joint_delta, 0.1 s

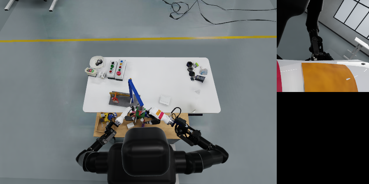R joints 12 -39 48 119 -89 -1 10, 265 -17 267, -40 91 -12, 77 40 49, 51, tips -71 104 182, -80 181 200, -69 120 144, -87 119 134, -108 124 126. L joints -3 17 -48 -88 85 8 -21, 332 15 158, -17 -97 16, 99 -17 2, 63, tips -1 128 174, 1 211 182, 17 144 132, 32 153 122, 53 161 116. Camera -15 8 1237, 44 1 -90, 1 -100 -1

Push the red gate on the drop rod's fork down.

R495506493487491495510505t500501500i500499500 L500500500500500500500485t500499500
